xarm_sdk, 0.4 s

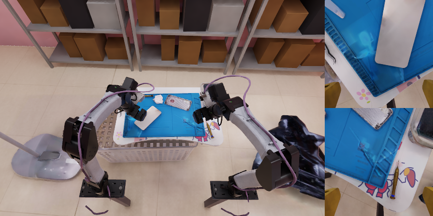R 317 -187 178, 41 17 -90, 39 -92 0, 94. L 351 180 127, 21 -10 -97, -48 -88 -2, 94. Camera -153 7 956, 54 2 -84, 2 -100 -2
right.set_servo_cartesian([316.7, -186.6, 178.0, 179.9, -26.3, 23.2])
right.set_gripper_position(850)
left.set_servo_cartesian([351.3, 180.3, 127.0, -179.0, -13.6, -28.8])
left.set_gripper_position(850)

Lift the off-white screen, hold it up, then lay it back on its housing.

right.set_servo_cartesian([328.2, -148.7, 147.5, 180.1, -26.2, 27.1])
left.set_servo_cartesian([372.5, 143.0, 86.0, -179.4, -10.9, -35.8])
